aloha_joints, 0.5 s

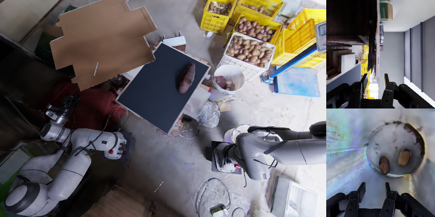R joints -74 51 5 -150 9 186 -56, 99 -687 171, -4 26 -97, -40 -89 -22, 46. L joints -5 -62 97 -158 -35 131 40, 299 724 623, 94 -35 3, -3 0 100, 40. Camera 24 10 1466, 26 6 -96, 10 -99 -4
[-0.089, -1.079, 1.694, -2.756, -0.611, 2.280, 0.702, 0.45, -1.288, 0.891, 0.085, -2.624, 0.151, 3.247, -0.983, 0.52]

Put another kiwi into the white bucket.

[-0.089, -1.079, 1.694, -2.756, -0.611, 2.280, 0.702, 0.45, -1.200, 0.184, 0.196, -2.903, 0.259, 2.799, -0.744, 0.75]
